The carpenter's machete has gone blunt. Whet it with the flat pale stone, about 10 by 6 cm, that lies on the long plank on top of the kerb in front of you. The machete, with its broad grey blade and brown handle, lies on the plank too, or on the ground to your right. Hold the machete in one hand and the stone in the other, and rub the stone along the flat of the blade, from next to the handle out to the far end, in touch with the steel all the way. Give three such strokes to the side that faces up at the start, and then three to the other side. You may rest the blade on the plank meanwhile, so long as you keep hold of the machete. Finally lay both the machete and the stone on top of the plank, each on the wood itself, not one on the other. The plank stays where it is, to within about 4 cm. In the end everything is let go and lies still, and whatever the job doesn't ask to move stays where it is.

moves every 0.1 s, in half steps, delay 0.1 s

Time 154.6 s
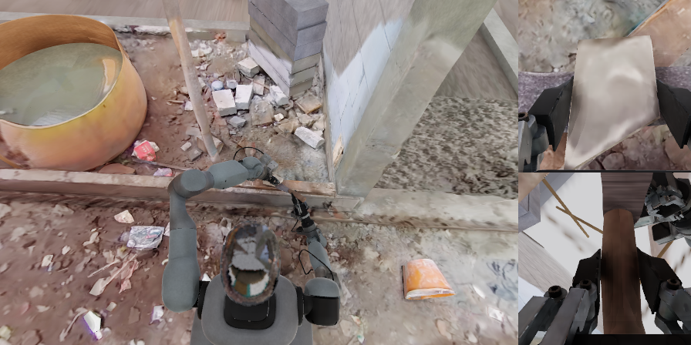C560 R548822405459443571431468435028e573806281 L524830427540588525568489428062e434717357

L440526550
L439526552
L439526552
L441526552
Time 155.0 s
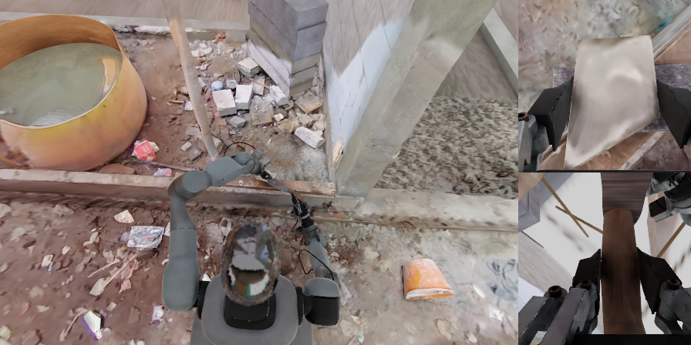C560 R548822405459443571432468435028e573806281 L514834437540588525568489428062e433721357

L442526550
L443526552
L443526552
L469498530
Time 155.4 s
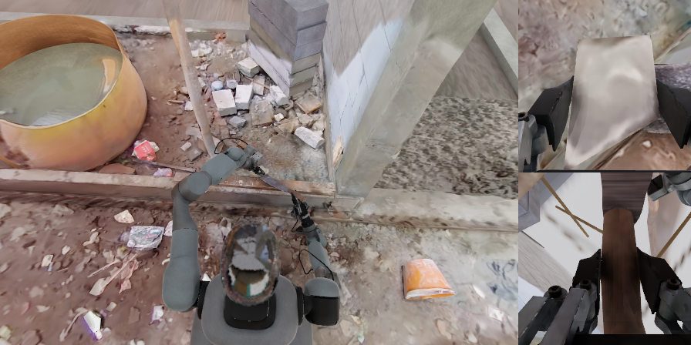C560 R548821405459443571432468435028e573806281 L505838446541588525568489428062e435726357

L500468508
L537454479
L556456463
L558470450
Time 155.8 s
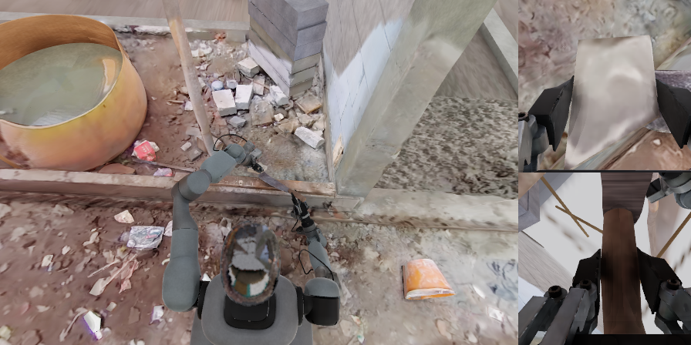C560 R548821405459443571432468435028e573806281 L505833447538589526570491429062e435724357

L559474446
L557472446
L555474447
L557478444500502500490
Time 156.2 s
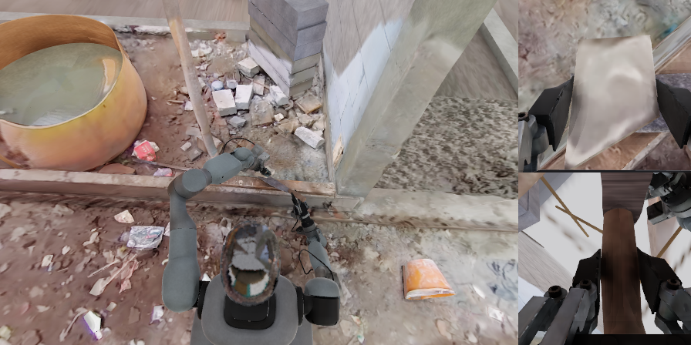C560 R548821405459443571432468435028e573806281 L515828438538589526570491429062e434718357

L559480444
L559482446
L559486444
L557490444502504500490
